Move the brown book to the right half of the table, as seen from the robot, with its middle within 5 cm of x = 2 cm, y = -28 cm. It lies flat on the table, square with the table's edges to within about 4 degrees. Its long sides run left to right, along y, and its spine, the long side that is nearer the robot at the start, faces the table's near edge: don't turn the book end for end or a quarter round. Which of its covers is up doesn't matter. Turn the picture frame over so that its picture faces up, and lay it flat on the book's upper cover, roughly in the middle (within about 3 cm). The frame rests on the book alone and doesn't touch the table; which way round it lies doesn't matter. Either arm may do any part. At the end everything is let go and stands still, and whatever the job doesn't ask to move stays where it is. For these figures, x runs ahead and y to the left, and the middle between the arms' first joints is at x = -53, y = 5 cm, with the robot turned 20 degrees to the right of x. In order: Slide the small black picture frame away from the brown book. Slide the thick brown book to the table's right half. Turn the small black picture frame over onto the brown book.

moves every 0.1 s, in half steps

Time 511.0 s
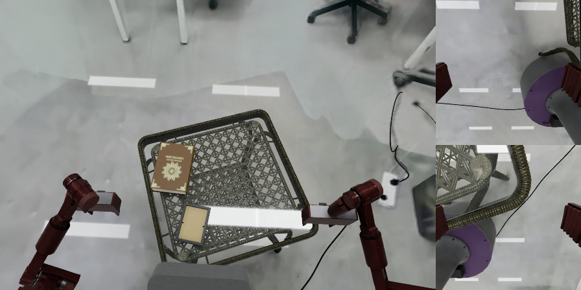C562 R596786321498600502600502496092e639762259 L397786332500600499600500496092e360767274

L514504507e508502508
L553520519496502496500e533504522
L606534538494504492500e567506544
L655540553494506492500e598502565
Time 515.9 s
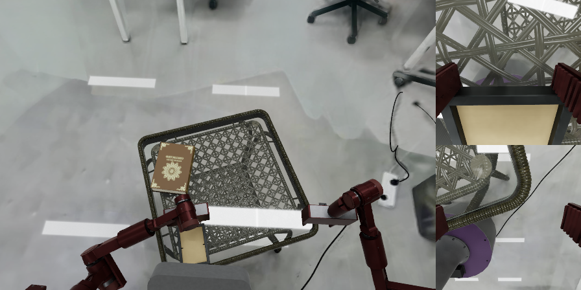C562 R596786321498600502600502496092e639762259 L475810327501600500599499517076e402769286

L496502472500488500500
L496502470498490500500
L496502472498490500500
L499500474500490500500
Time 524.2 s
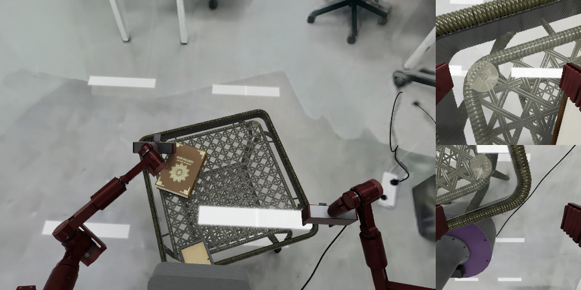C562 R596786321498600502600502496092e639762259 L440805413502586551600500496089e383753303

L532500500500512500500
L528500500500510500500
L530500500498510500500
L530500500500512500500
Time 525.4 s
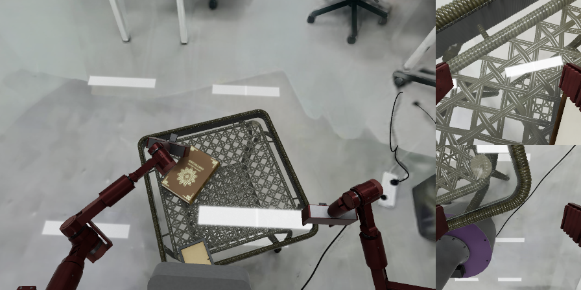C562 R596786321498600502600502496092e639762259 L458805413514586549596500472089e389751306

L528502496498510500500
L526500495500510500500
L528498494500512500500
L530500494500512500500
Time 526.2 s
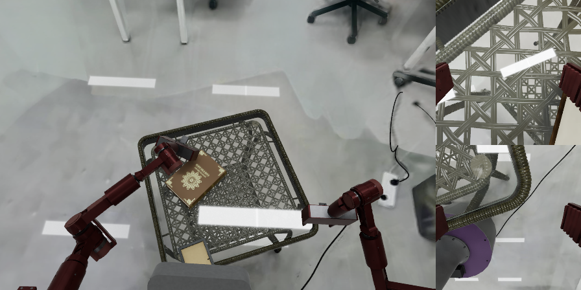C562 R596786321498600502600502496092e639762259 L470805410522586546590500457089e393750308

L528502490500510500500
L508498502
L491496513
L487490515
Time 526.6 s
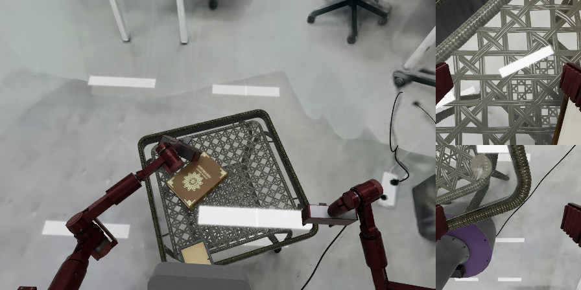C562 R596786321498600502600502496092e639762259 L472805410524587544588500453090e394749309

L489484513
L494478508
L498474504
L498474502
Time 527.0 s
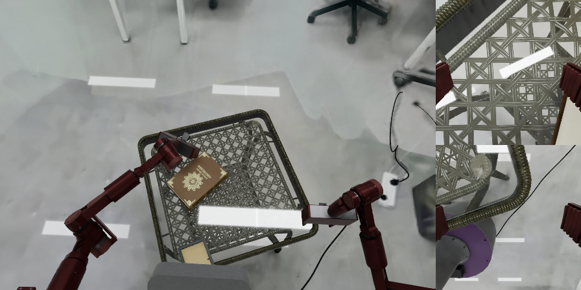C562 R596786321498600502600502496092e639762259 L471801412524586544588500453090e393748310

L498476502
L498474502
L498474502
L498474502
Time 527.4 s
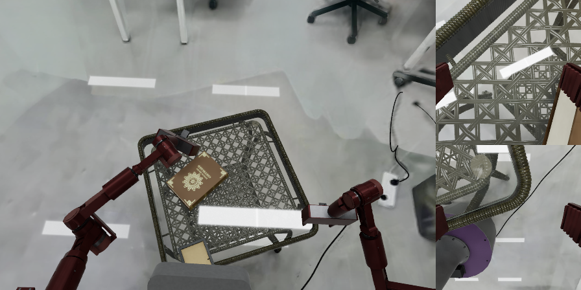C562 R596786321498600502600502496092e639762259 L471795412524586544588500452090e393746311

L498474502
L498484502
L500496502
hold
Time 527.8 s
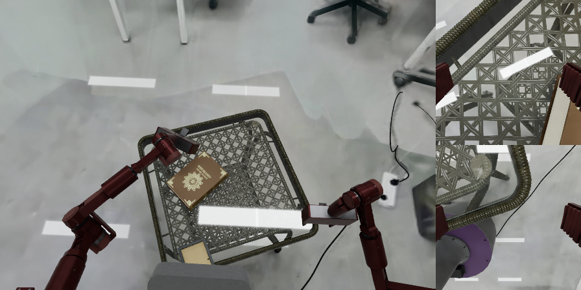C562 R596786321498600502600502496092e639762259 L470793412524586544588500452090e392745312

hold
L498500494e496502498
L497502478498504498500e485510491
L494504460498508498500e473520481
L487508441498508500500e458530470
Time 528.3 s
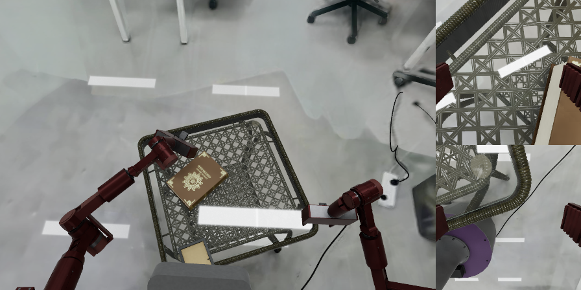C562 R596786321498600502600502496092e639762259 L470793406526586543586499449090e388748309

L480508421498510500500e448534461
L477506407500514498500e437538451
L472502395500516498500e433538444
L466498386498516500500e433534440
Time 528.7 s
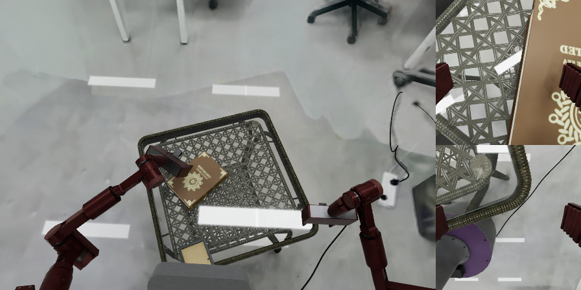C562 R596786321498600502600502496092e639762259 L465793385532586539580498440090e375755299

L463492384500516500500e432530438
L463490384500516500500e434524436
L464488388500514502500e440518437
L468484398502514502500e447512443
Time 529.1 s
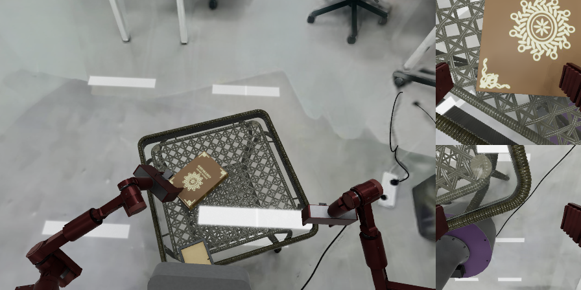C562 R596786321498600502600502496092e639762259 L458790361536586536573499431090e363760286

L473486413502512502500e455508452
L478490437500508502500e468504466
L488494463e483502479
L495498486e491500490
